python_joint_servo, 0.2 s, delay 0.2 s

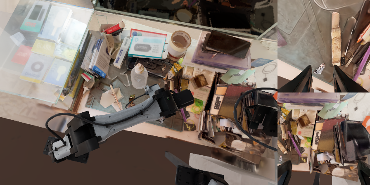R joints -12 76 99 -83 -5 -12, 277 -354 333, 50 -2 -87, 2 -100 3, 98. L joints -57 131 115 -69 -6 -93, 269 -71 86, 13 -2 -99, 58 -81 9, 34. Camera 151 0 776, 24 5 -97, 20 -98 0
right.servo_j([-0.216, 1.329, 1.726, -1.446, -0.089, -0.215])
right.gripper.move(0.098)
left.servo_j([-0.990, 2.282, 2.004, -1.203, -0.097, -1.617])
left.gripper.move(0.034)

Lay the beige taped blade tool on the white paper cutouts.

left.servo_j([-0.930, 2.483, 2.276, -1.275, -0.004, -1.603])
